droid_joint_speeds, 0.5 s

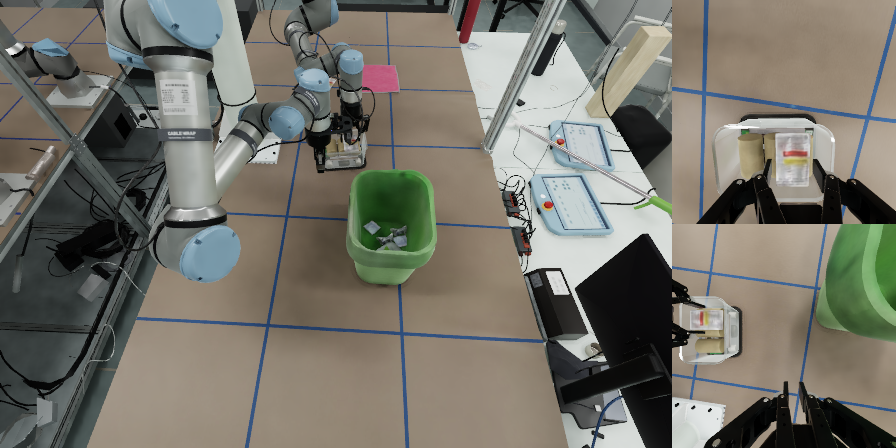R joints 37 -86 134 -99 114 54, 327 -343 205, 0 0 -100, 14 -99 0, 20. L joints -26 -150 -77 -93 -109 -172, 419 -89 100, 1 -10 -99, 99 14 0, 64. Camera 425 -1125 1021, -4 57 -82, 100 5 -1

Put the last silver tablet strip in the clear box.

[0.00, 0.00, 0.00, 0.00, 0.00, 0.00, 0.77, -0.02, -0.02, -0.11, 0.13, -0.02, 0.01, 0.13]
